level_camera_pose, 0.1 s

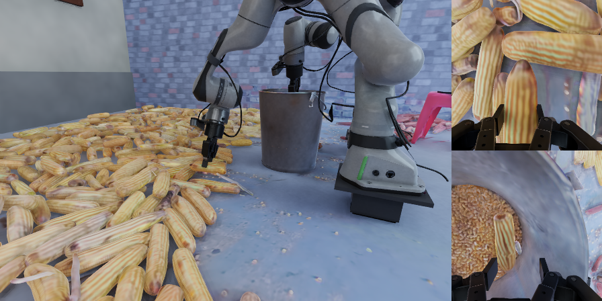R 337 118 1222, 17 94 30, 43 -34 83, 60. L -78 350 928, -23 92 -32, 23 37 90, 46. Camera 429, 0 30 95, 100 0 0
R584529555517594530543466583060 L480587482477592468523537590046

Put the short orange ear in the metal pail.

R581510561516594531544466583060 L485573480479592466525539589006
